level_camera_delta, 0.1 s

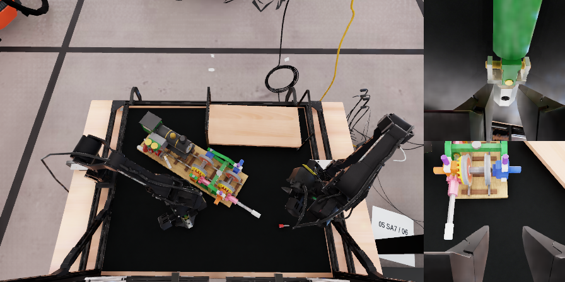R 240 826 216, -53 77 35, 54 -2 84, 28. L -96 1016 113, 25 85 -47, 88 0 48, 18. Camera 1043, -1 91 41, 100 1 0

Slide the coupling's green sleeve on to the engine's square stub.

R500500500500500500499 L499506500500500500484
